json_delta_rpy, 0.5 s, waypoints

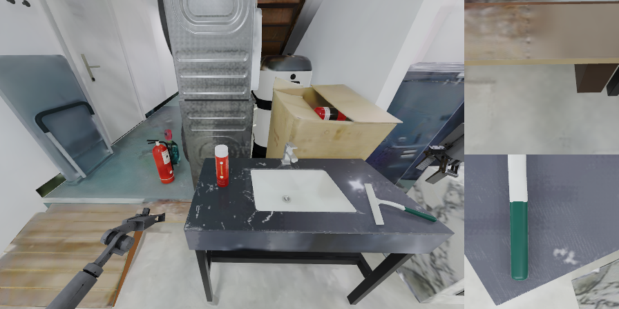R 524 -728 177, 9 17 -98, 88 -47 0, 81. L 617 413 -173, 77 -3 -64, -4 -100 1, 81. Base. Camera 55 -1 560, 85 0 -53, 0 -100 0

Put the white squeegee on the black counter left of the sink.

{"right": {"position": {"x": -40.4, "y": -14.9, "z": -81.7}, "rotation": {"roll": -0.4, "pitch": 0.4, "yaw": -0.9}}, "left": {"position": {"x": 0.0, "y": 0.0, "z": 0.1}}, "base": {"forward": 0.0, "left": 0.0, "turn_left": 0.1}}
